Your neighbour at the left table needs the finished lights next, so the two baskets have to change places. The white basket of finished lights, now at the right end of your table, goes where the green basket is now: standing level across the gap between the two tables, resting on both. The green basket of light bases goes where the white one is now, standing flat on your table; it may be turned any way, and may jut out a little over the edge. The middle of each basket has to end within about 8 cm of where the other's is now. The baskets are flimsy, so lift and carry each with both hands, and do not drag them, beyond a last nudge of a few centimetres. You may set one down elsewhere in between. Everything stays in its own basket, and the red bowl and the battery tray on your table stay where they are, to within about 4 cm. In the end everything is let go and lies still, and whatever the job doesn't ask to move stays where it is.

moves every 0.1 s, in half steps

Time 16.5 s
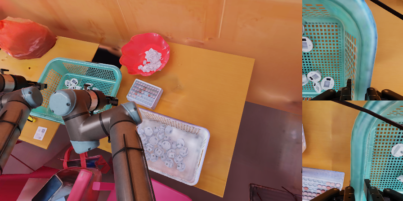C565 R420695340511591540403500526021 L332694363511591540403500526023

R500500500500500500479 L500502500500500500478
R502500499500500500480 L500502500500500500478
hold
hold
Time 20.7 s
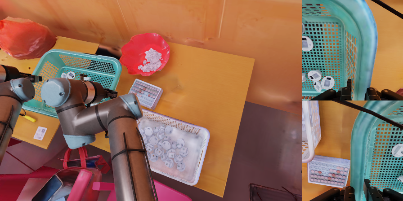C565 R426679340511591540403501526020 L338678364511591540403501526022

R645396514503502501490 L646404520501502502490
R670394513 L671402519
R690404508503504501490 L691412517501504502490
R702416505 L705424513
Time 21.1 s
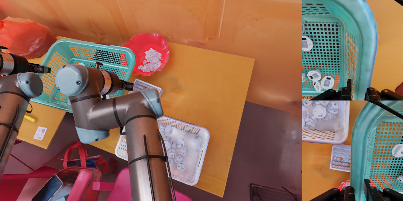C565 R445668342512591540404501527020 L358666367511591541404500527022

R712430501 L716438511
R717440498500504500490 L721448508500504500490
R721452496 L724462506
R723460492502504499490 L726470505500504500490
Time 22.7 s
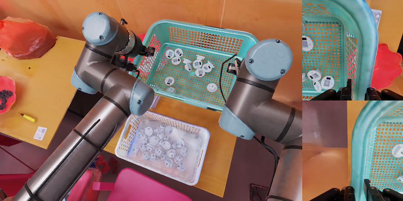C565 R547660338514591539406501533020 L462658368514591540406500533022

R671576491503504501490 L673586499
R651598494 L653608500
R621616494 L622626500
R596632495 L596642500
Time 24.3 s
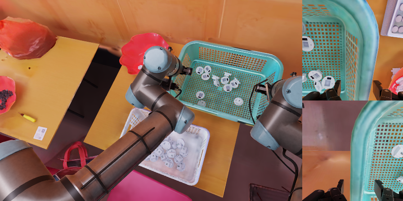C565 R576696336514591539406500535060 L492694368516590540406501535061

L498510501
R503496501 L498510501
R504496502 L498508501
R504496502 L498506501
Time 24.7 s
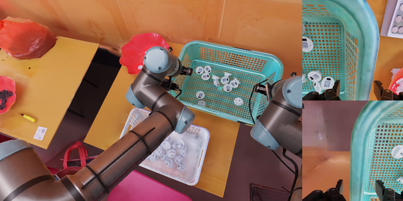C565 R576696336514591539406500535063 L491694368515591540406500535064

R504496502 L498506501
R504496502 L498504501
R504498502
hold
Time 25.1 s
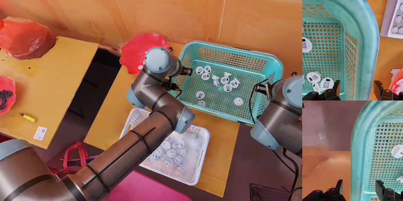C565 R576696336514591539406500535063 L491695368514591540406500535064

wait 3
R503486501 L500488500
R502474499 L500476500
R500442500 L500442500
R499410498 L500410500
R484378486 L488378484
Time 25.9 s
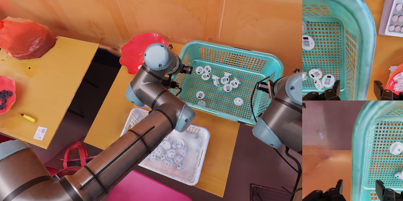C565 R576690336514591539406500535063 L491690368514591539406499535064

R469358472 L477356470
R436370441 L450368434
R404388413 L428386406
R377424388 L406422377
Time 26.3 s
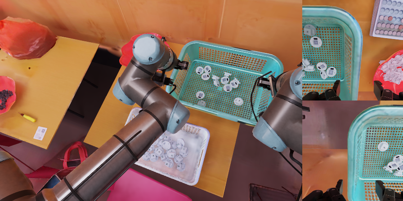C565 R572676332514591539406500535063 L488676364514591539406500535064

R357458367 L389454357
R346484355 L379482344
R339504348 L375500338
R335514346 L371512333
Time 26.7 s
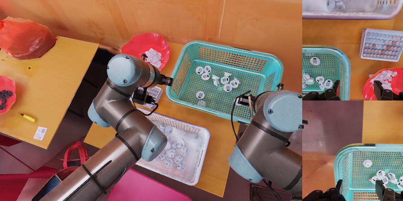C565 R552671314514591539406500535063 L472671344514591539406500535064

R334522344 L370520331
R334524344502500499495 L369522332
R333526342502500499495 L368524330
R334526344500500500494 L369524332499500498495
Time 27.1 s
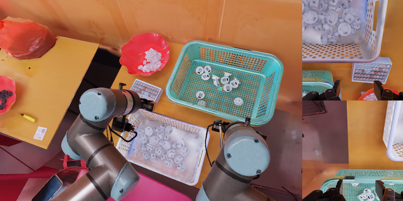C565 R533673296515591539406500535061 L457673324514591539406500535064

R335528346 L370526334499500498495
R350526360 L382524350500500500494
R365524372 L393524364
R396520400 L416518394
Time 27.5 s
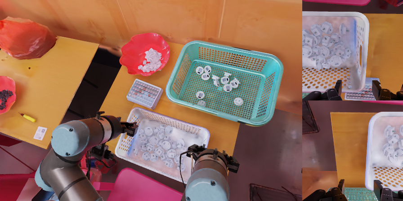C565 R514676279514591539406500534057 L442676305514591539406500535058

R420516423 L436514419
R448512450 L459510448
R470508469 L476506468
R482504483 L487504482
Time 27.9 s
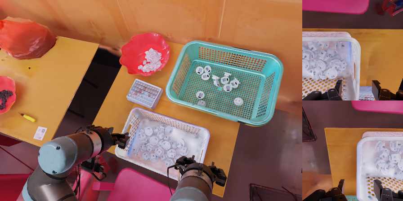C565 R507677272514591539406500534057 L436677298514591539406500535058

R491504489 L495502491
R494502494 L497502495
R497502495
R498502497
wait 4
R499512503 L500510504
R499522510 L500520507500498500500
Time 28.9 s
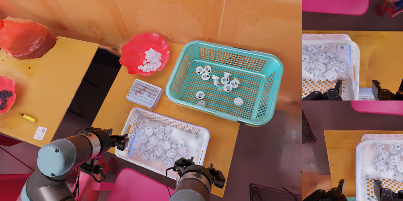C565 R506678271514591539406500535057 L436677297514591539406500535058

R503548524 L504546518
R506572536500498500500 L505572527500496500500
R509584541 L507584534
R512588542 L509588537
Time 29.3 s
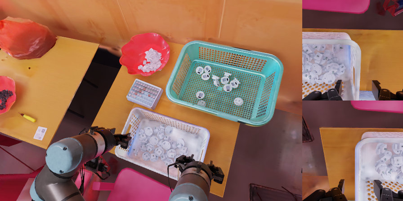C565 R507685275514591539406500534057 L437684300514591540406500534058

R509576534 L508576533
R508562528 L507564526
R506538517502498499460 L503540517499500498460
R504520510502498499460 L502522508499500498460
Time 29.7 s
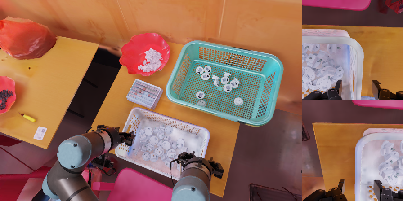C565 R508693278514591539406500534057 L437692303514591540406500533058

R500508504502498499460 L500510504500500500460
L501504502
R501500502500500500460 L501502502500500500460
R501500502500500500473 L501500502500500500472
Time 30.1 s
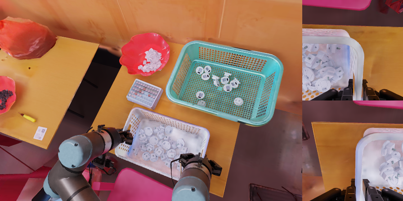C565 R508694278514591540406500533017 L437693303514591540406500533018

R501500502500500500483 L501500502500500500483
R501500502500500500483 L501500502500500500483
R501500502500500500486 L501500502500500500487
R501498502500500500486 L501500502500500500487
R501488502500500500486 L501490502500500500487
R501478502 L501480502
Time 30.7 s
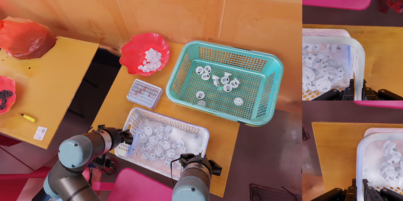C565 R508694278514591540406500533013 L437693303514591540406500533013

R501454502 L500456500
R501430502 L500432500
R499428503 L500430500
R501432502 L500434500
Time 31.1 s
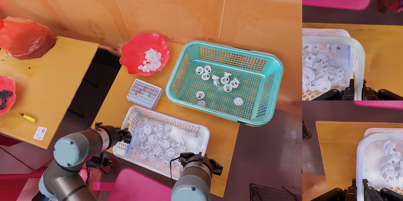C565 R508688278514591539406500533013 L437687303514591540406500533013

R501450502 L500452500
R501468502 L500468500
R501480502 L500482500
R501488502 L500490500
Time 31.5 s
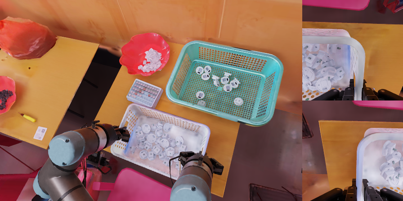C565 R508683278514591539406500533013 L437682303514591540406500533013

R501492502 L500494500
R501494502
R501496502
R501496502
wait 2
R490496506 L490500506
R479496511 L480500510
